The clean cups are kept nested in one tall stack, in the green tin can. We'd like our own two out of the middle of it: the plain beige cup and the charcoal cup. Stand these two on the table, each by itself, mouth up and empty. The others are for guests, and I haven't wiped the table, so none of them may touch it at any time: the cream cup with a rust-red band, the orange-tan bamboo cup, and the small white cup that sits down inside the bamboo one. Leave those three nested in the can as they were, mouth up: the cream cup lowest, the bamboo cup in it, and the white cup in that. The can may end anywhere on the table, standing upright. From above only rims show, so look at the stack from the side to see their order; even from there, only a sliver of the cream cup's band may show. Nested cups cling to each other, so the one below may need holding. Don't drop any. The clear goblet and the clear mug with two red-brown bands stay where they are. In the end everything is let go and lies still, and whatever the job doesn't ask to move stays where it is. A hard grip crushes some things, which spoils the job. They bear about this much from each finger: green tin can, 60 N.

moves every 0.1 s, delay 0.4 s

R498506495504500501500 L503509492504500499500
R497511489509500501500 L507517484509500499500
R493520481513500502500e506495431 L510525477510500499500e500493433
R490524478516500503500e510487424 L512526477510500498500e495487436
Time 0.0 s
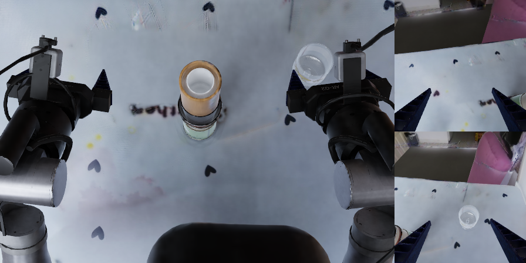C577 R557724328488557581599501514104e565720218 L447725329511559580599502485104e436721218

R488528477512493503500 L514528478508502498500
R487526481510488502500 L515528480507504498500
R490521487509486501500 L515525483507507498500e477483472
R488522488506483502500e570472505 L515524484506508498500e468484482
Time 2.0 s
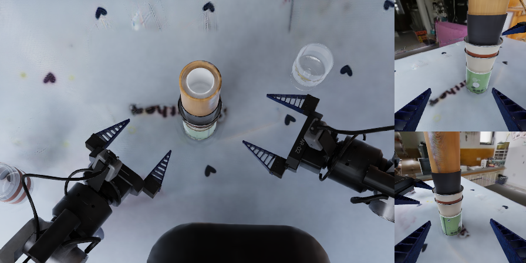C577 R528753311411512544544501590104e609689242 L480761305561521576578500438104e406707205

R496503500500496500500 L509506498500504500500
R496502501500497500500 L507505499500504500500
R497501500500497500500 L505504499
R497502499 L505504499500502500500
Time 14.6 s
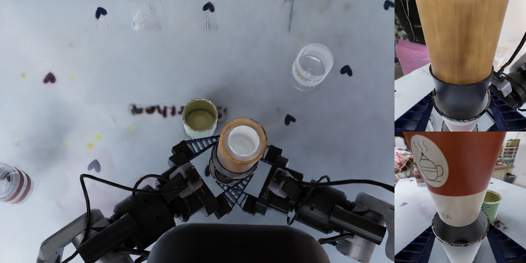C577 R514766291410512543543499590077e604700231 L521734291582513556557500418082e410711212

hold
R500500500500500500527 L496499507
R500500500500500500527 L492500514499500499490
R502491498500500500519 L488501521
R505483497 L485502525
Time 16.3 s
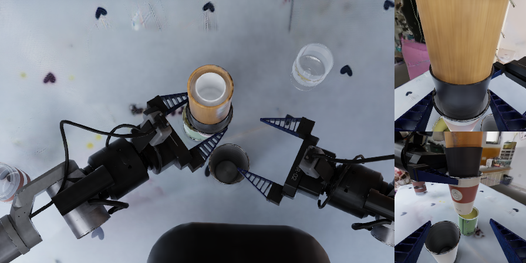C577 R525745298411513543543499590103e616683233 L509733311582511556557497418082e402704231

R499496506 L497503504
R496498504 L497505503
R494499502 L498506503
R493499502 L498507503
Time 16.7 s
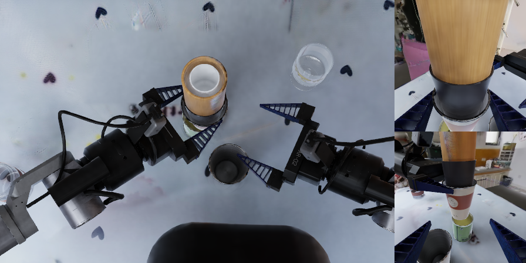C577 R524742304411513543543499590103e616682236 L507735315582511556557498418082e401702235

R493499502 L498506502
R493499503 L498506502
R493499502 L498506503
R494499501 L499504502
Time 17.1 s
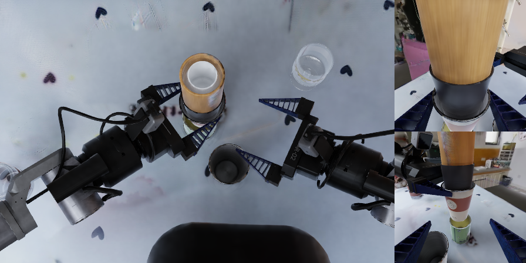C577 R523741306411513543543499590103e615682237 L506736317582511556557498418082e402702236

R496499500 L499503501
R498499500 L500502500
R498499499 L500502500
R498499499
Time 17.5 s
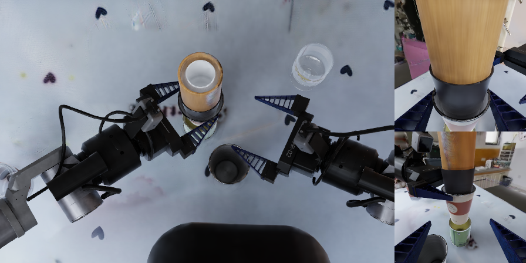C577 R522741307411513543543499590103e615682238 L506737317582511556557498418082e402702237

R498499499
R498499499
hold
hold
hold
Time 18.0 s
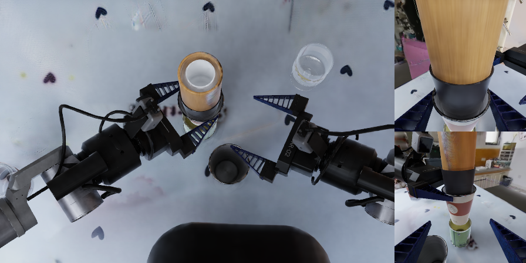C577 R521741307411513543543499590103e614683238 L506738317582511556557498418082e402702237

hold
L500507501
L500514502
L500518501
L500518500
L499518499
L499517500
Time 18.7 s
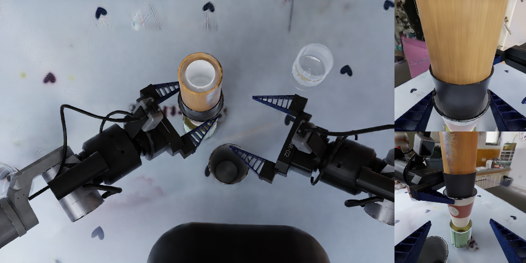C577 R521741307411513543543499590103e614683238 L506741318582512556557497418082e403702237

L500511500
L500509500
L500508500
L500508500
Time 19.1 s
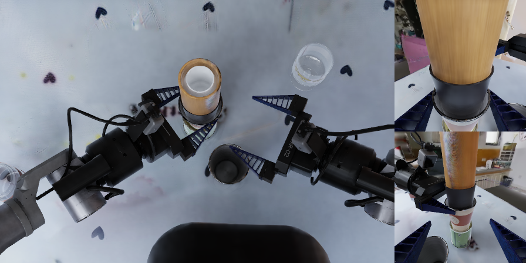C577 R521741307411513543543499590103e614683238 L506748318582512556557497418082e406704238

L500506500
L500505499
L500505499
L501505500
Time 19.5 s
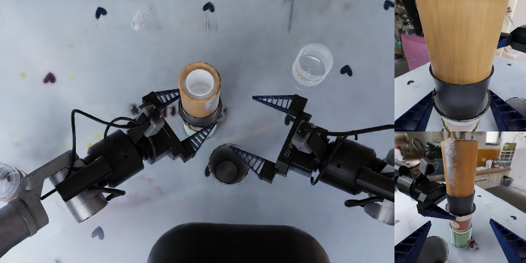C577 R521741307411513543543499590103e614683238 L506752318582512556557497418082e408706239

L500506500
L500503499
hold
hold
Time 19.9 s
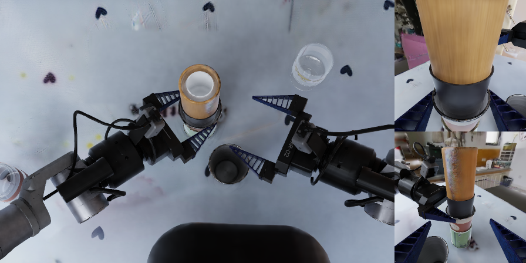C577 R521741307410513543543499590103e614683238 L506754318582512556557497418082e408706239

hold
R488501506
R475502511
R470501514
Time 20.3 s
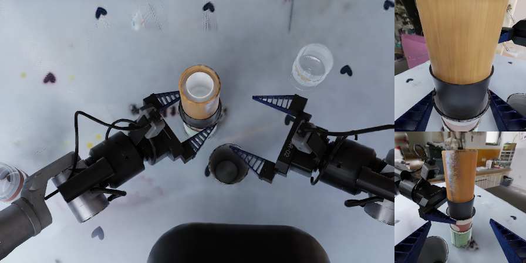C577 R521741307411513543543499590103e613684239 L506754318582511556557497418082e409707239

R472503514
R472504514
R472504513
R478503511
R484503508
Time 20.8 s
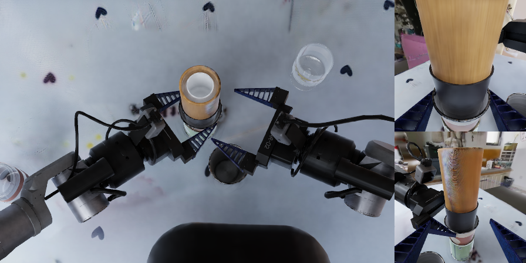C577 R510742312410512543543499590103e609688243 L506754318582511556557498418082e409707239

R493503505499500500460
R498501502499500501460
R501500501499500500470
R500500499499500500485
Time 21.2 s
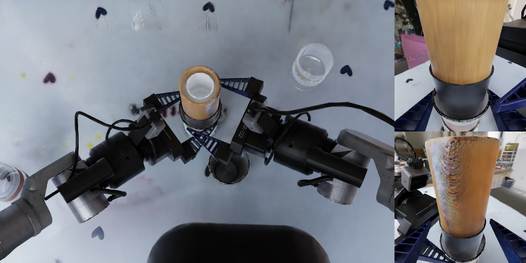C577 R500743317410512543543499590103e603692248 L506754318582511556557498418082e409707239

R500500499500500500485
R500500499500500500485
R500497499
R500493500
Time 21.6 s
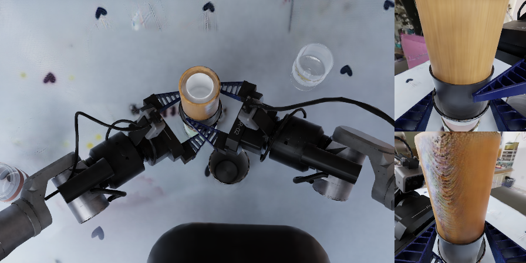C577 R499743318410513543543500590075e602692249 L506754318582511556557498418082e409707239

R499482500
R499472501
R498465501
R499463502
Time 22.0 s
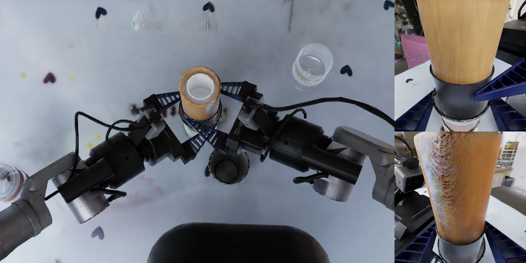C577 R500743317411513543543500590075e603691249 L506754318582511556557498418082e409707239

R499466501
R499470502
R499482502
R499492502
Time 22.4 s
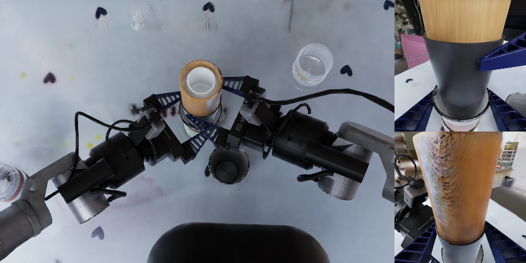C577 R499731317411513543543500590075e607686249 L506754318582511556557498418082e409707239

R500498501
R501498501
R501498501
R501498502
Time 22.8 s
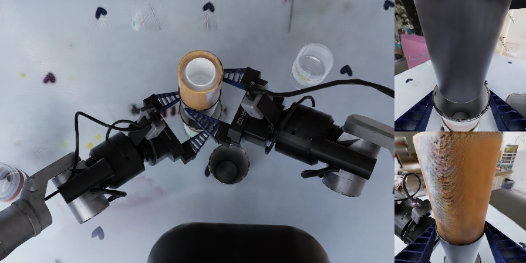C577 R499724317410513542543500590075e609682249 L506754318582511556557498418082e409707239

R500498501
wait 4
R508500500 L500500501500500501522
R516500500500501501490 L500500500500500501522
R527502501 L499491498501500500516
R534502501500503500490 L497485496
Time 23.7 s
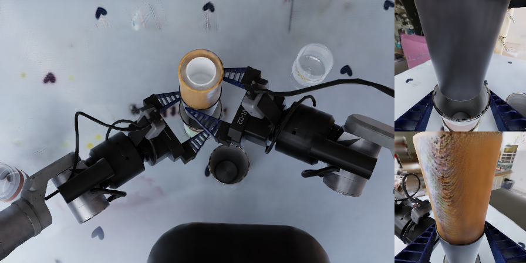C577 R499724318410513543543500590075e610681248 L506754318582511556557498418082e409706239

R528503501500503499490 L497487498
R526504499 L499486497501501499500
R531503500499502500490 L498483495501502500500
R536507501499503499490 L498482495
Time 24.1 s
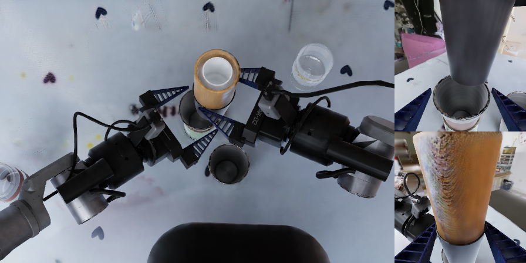C577 R509723318411512545545500589075e613678246 L504753317582513556557498418103e407706238

R529515500500502500490 L502482493500502499500
R525527501500503499490 L505482491500503499500
R521530499499503499490 L505485492
R512531499 L510488491500502500500
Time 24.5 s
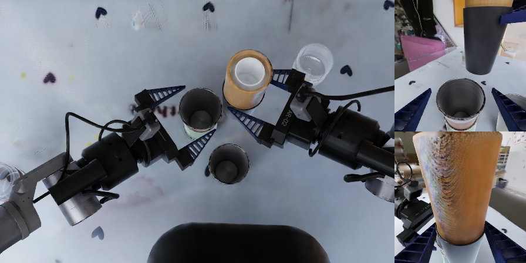C577 R521724317412512547547500588075e617675241 L503747315582513555556499417103e403703237

R505536500499502500490 L512490491
R501537499499503500490 L513490491501502500500
R501537499 L515492491
R501535499 L517495493501503500500
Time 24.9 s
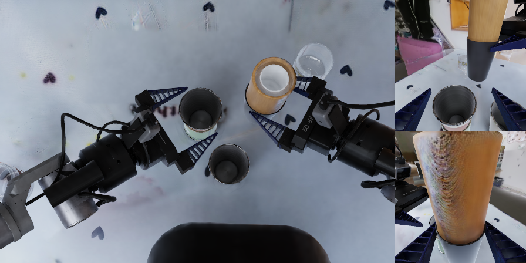C577 R530734318414512549550500587075e616678239 L505742312584513553553499415103e401701236

R502532499 L516496494
R501521499 L509497497
R501517499 L511498498501501500500
R500517499 L514498499501502500500
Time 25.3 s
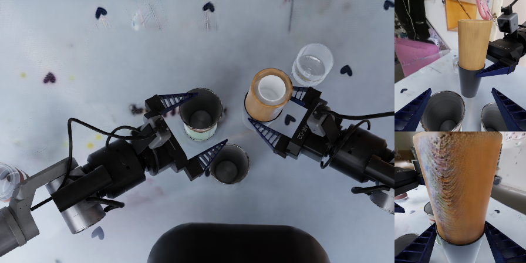C577 R530748318415511551552501585075e611687240 L511740308585513550551499414103e402702235

R500517499 L514498500
R500513499 L511500500
R500508500 L507500500
R499506499 L505499501501501501500
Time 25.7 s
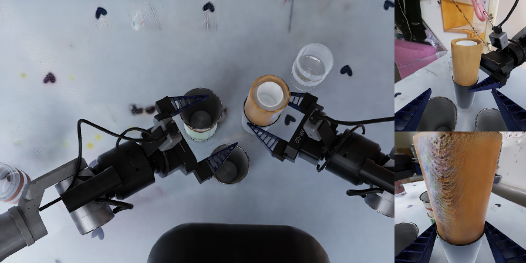C577 R530756318415512552552501585075e607692241 L516740308586512549549500413103e404704236

R499505499 L506499502
R499505499 L507499502
R500505499 L506500502
R499504499 L506500502
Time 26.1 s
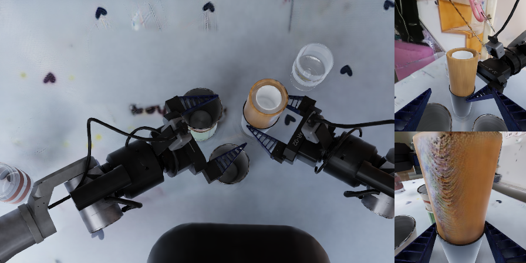C577 R530759318415512552552501585075e604695242 L518740308587513548549500413103e407705238

R499504499 L506500501
R499504499 L505499501
R499503499 L503499500
R499501498
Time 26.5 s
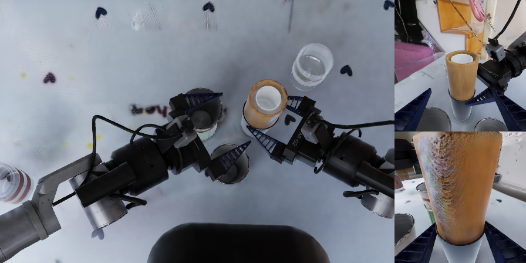C577 R530761318415512552552501585075e603696242 L521740309587513548548500413103e408706239

R499501499
hold
hold
R499500499
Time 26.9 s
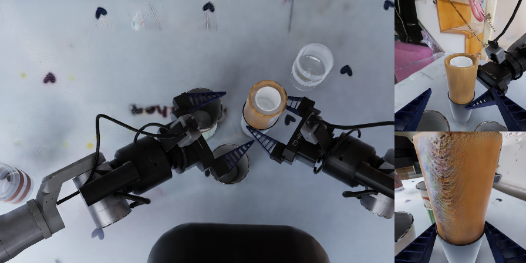C577 R530761318415512552552501585075e602696242 L522740309587513548548500412103e409706240

R499500499
hold
hold
hold
